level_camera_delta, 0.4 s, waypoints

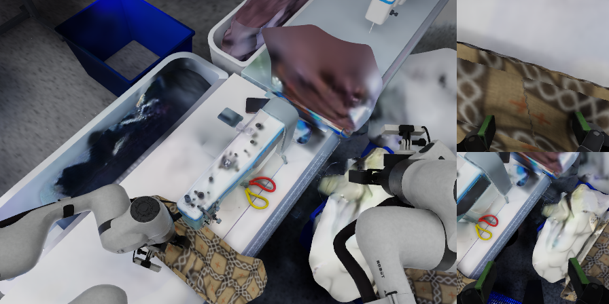R 346 752 363, -2 86 51, 100 2 0, 86. L -195 1139 303, 3 100 3, -95 2 32, 86. Camera 1161, 0 87 49, 100 0 0

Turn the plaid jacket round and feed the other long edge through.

L441509525496496503500
